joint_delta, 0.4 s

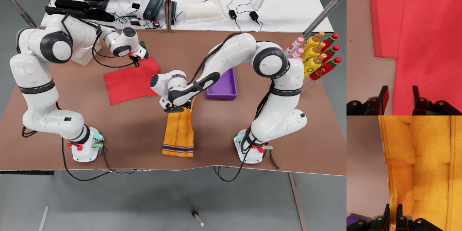R joints 16 39 59 -113 -36 93 -76, 194 -128 111, -5 -56 -83, 13 82 -56, 12. L joints -6 32 -23 -114 39 143 11, 571 263 62, 17 11 -98, -91 -37 -20, 34. Camera -245 -20 1088, 36 -1 -93, 1 -100 1

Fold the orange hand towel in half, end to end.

R656649415713481395496489 L534540487513489535582499
